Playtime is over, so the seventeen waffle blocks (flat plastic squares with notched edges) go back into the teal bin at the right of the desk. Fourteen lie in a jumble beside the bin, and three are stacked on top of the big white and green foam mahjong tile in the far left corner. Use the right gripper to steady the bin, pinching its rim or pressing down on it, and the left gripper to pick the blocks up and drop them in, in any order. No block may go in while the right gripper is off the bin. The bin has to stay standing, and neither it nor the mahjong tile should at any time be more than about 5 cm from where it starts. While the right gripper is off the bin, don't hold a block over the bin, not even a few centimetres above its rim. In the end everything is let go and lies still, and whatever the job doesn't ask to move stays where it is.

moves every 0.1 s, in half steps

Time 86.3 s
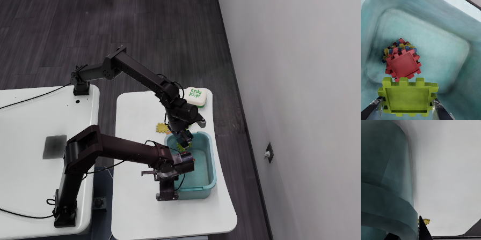C552 R487773400498591540400499496014 L504768426523595480541472413050

L525540478484466488518
L527512486487476487518
L520492491490488489511
L510486494494496494500
L508484495
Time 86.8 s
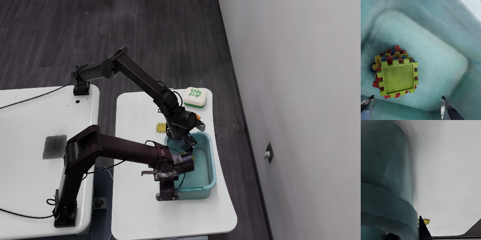C552 R487773400498591540400499496014 L507774425529593478551466421067

L505484496
L504488498
L504490498
L505490496
L504492498
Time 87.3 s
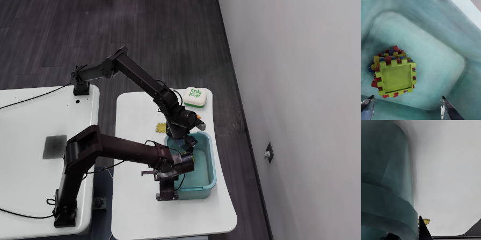C552 R487773400498591540400499496014 L508773425530593478551465422067

L502492497
L501496498
hold
L499476502502494504500
L498452503503490507500
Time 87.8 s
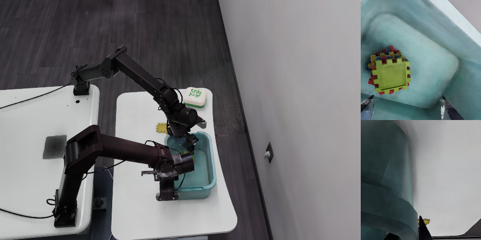C552 R487773400498591540400499496014 L509767424532592477552463423067

L488444547506482513500
L476458588509476520500
L473480624512472526500
L478494638513470529500
L474520638514472532500
